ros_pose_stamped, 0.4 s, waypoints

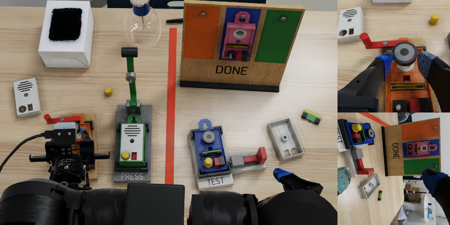R 129 -192 186, 82 46 -34, 42 -10 90, 91. L 289 216 69, 89 11 -44, 9 -99 -7, 32. Camera -99 -8 1012, 42 1 -91, 2 -100 0
right_pose: {position: {x: 0.1285, y: -0.1922, z: 0.1864}, orientation: {x: 0.514, y: 0.635, z: 0.534, w: 0.216}}
right_gripper: {position: 0.0914}
left_pose: {position: {x: 0.2893, y: 0.2159, z: 0.0692}, orientation: {x: -0.847, y: -0.020, z: -0.529, w: 0.051}}
left_gripper: {position: 0.0316}

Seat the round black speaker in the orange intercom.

left_pose: {position: {x: 0.2911, y: 0.2129, z: 0.0706}, orientation: {x: -0.845, y: -0.017, z: -0.533, w: 0.046}}
left_gripper: {position: 0.0000}
